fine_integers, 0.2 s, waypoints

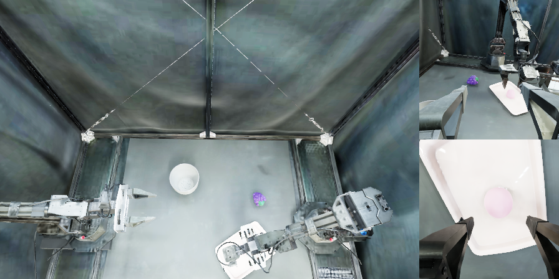R -85 -165 59, -1 5 -100, 96 28 1, 67. L 22 181 284, 7 -100 2, -99 -7 13, 67. Camera -163 13 1135, 46 -2 -89, 1 -100 2
-8471,-16504,5852,-18668,-24822,-547,6663,2248,18060,28409,12980,-10600,11758,6720

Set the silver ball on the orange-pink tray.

-8693,-16685,10287,-18427,-24735,-741,6680,2240,18059,28416,12973,-10608,11762,6720
